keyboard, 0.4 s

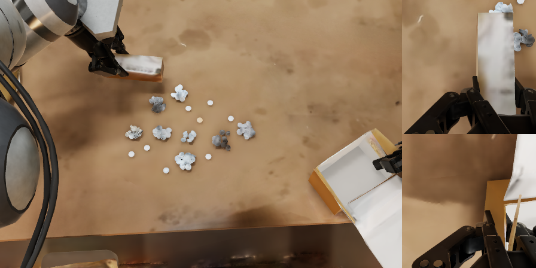R 385 821 285, -38 92 7, -79 -29 -53, 14. L -172 780 504, 42 90 -5, -10 0 -99, 41. Camera 851, 0 92 39, 100 0 0

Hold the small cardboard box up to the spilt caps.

R> d3 r2 w3 k4 j6 x1 L> x40
